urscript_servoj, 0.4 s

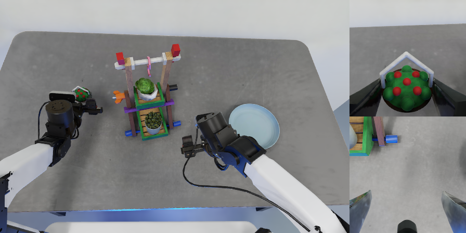R joints 36 76 63 -46 12 19, 296 -143 155, 48 11 -87, 23 -97 0, 81. L joints -9 91 42 28 -7 -2, 455 250 140, 93 -3 -37, -3 -100 0, 56. Camera 3 -1 842, 48 -7 -88, -1 -100 8
servoj([0.6247, 1.3303, 1.0961, -0.8080, 0.2110, 0.3243]) # right
rq_move(13) # right
servoj([-0.1594, 1.5837, 0.7384, 0.4968, -0.1139, -0.0392]) # left
rq_move(88) # left

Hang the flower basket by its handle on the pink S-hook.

servoj([0.4762, 1.1906, 1.0348, -0.8968, 0.1237, 0.2062]) # right
rq_move(11) # right
servoj([-0.3420, 1.4466, 0.6999, 0.3726, -0.3336, -0.1249]) # left
rq_move(209) # left
